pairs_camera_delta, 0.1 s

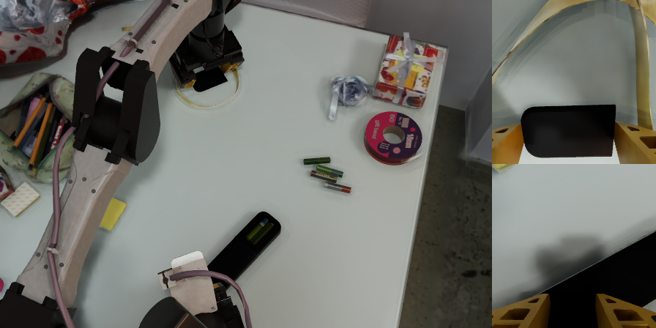R -74 190 829, -23 -27 93, 94 -32 14, 31. L -71 -161 1044, -6 41 91, 89 -39 23, 60. Camera 841, 0 -49 -87

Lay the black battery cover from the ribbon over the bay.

R: position x=+0 y=+4 z=+2 rotation rx=-1.7 ry=+0.0 rz=-0.8 grip=-1 | L: position x=+3 y=-18 z=-24 rotation rx=+3.3 ry=+1.5 rz=+0.1 grip=-6
